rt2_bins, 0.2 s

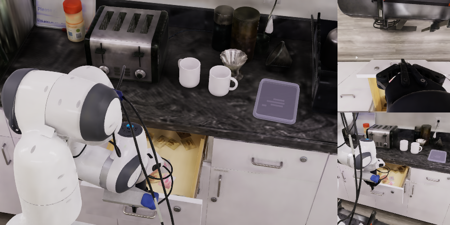R 345 -41 -33, 1 1 -100, -3 100 1, 0. Camera -483 -349 1178, 71 17 -68, 24 -97 0

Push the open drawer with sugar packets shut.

0 132 129 115 128 128 128 255
